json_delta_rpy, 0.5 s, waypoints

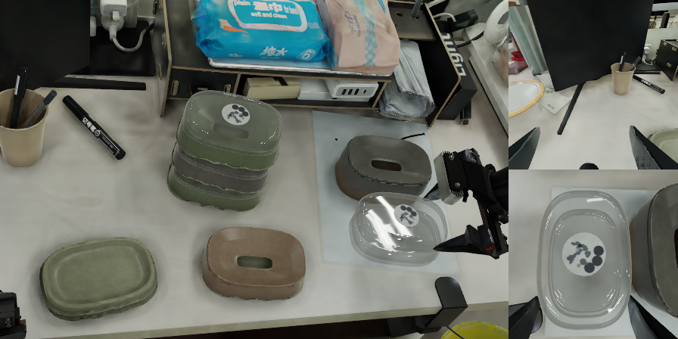R 346 -322 58, 11 51 -85, 99 -16 3, 82. L 244 328 142, 98 12 -13, 12 -99 -4, 88. Camera -105 192 772, 59 -27 -76, -17 -96 21

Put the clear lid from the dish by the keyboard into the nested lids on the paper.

{"right": {"position": {"x": -1.9, "y": -3.7, "z": -4.3}, "rotation": {"roll": 0.0, "pitch": 0.5, "yaw": 0.1}, "grip": 0.80}, "left": {"position": {"x": 0.0, "y": -0.1, "z": 0.2}}}
